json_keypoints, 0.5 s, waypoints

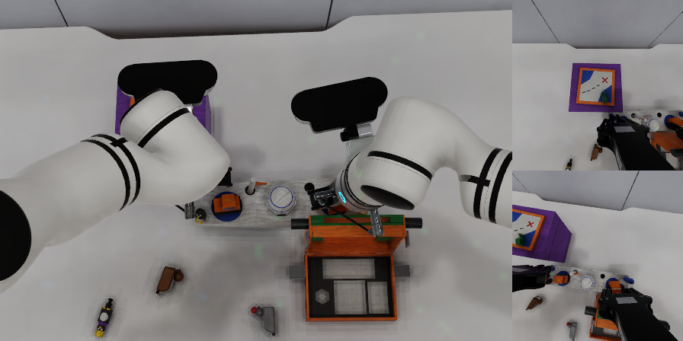R 398 -48 69, 16 2 -99, 15 -99 0, 28. L 428 133 78, 17 0 -98, -3 -100 0, 13. Camera 162 78 931, 31 -2 -95, -8 -100 0
{"right": {"points": [378.1, -50.5, 186.8, 394.3, -24.2, 68.5, 401.5, -71.3, 68.6]}, "left": {"points": [407.4, 132.7, 196.6, 427.9, 116.2, 78.3, 428.8, 149.2, 78.5]}}

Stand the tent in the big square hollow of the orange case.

{"right": {"points": [361.4, -52.5, 274.6, 380.4, -39.6, 156.4, 383.3, -59.4, 156.4]}, "left": {"points": [407.3, 132.9, 196.5, 428.0, 122.8, 78.3, 428.5, 142.8, 78.4]}}
